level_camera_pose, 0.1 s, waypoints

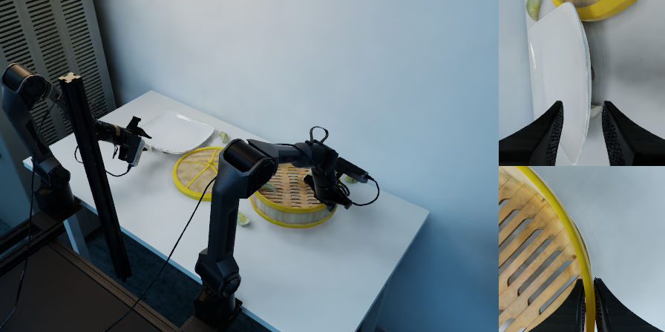R 220 874 895, 23 95 21, 68 0 -73, 8. L -340 894 1209, 52 64 56, -35 76 -54, 34. Camera 978, 0 63 77, 100 0 0
R555718474523595521568500427008 L415724552552564556465576446034

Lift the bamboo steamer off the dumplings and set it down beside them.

R543721465525594523569499427000 L415723552552564557465576446034
